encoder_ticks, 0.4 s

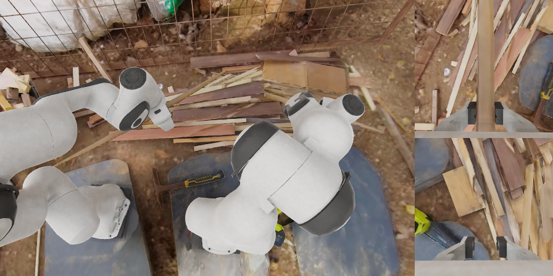R joints -11 12 -28 -140 11 150 -82, 372 -556 180, 0 -1 -100, 98 -17 0, 31. L joints -38 -11 10 -155 1 148 68, 365 44 245, 6 -5 -100, -79 -61 -1, 22. Camera 80 -170 1098, 22 3 -97, 12 -99 0
1928,2183,1726,452,2169,3759,1110,31,1612,1918,2163,285,2063,3733,2825,22

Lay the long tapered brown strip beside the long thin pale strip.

1928,2183,1726,452,2169,3759,1110,32,1671,1746,2195,186,2111,3656,2867,0
